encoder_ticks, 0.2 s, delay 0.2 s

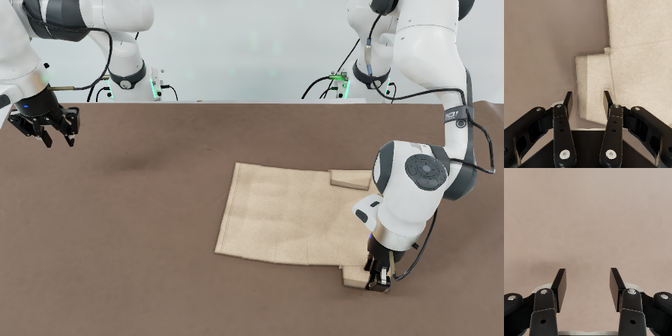R joints -7 -16 1 -130 0 115 -6, 466 -444 204, 0 1 -100, 4 -100 -1, 46. L joints -16 36 0 -89 -1 135 90, 727 254 25, 15 -4 -99, -97 20 -15, 47. Camera 1050 -41 877, -60 3 -80, 3 100 2
1972,1870,2063,569,2050,3353,1979,46,1862,2452,2044,1037,2031,3587,3069,47

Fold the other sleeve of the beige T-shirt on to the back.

1972,1870,2063,569,2050,3353,1979,46,1859,2460,2045,1042,2036,3605,3064,46
